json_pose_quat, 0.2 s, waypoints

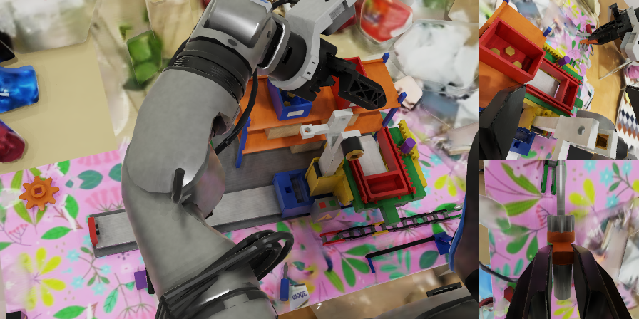R 185 -306 72, 24 19 -95, 96 12 27, 14. L 304 -74 210, -16 -79 -59, -78 -27 57, 80. Camera 20 194 715, 40 -21 -89, -28 -95 10
{"right": {"position": [0.185, -0.306, 0.072], "rotation": [0.028, 0.647, 0.747, 0.154], "gripper": 0.014}, "left": {"position": [0.304, -0.074, 0.210], "rotation": [0.435, 0.785, -0.422, 0.131], "gripper": 0.080}}

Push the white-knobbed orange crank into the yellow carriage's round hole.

{"right": {"position": [0.206, -0.294, 0.073], "rotation": [0.085, 0.640, 0.724, 0.244], "gripper": 0.000}, "left": {"position": [0.304, -0.075, 0.209], "rotation": [0.436, 0.786, -0.420, 0.129], "gripper": 0.081}}
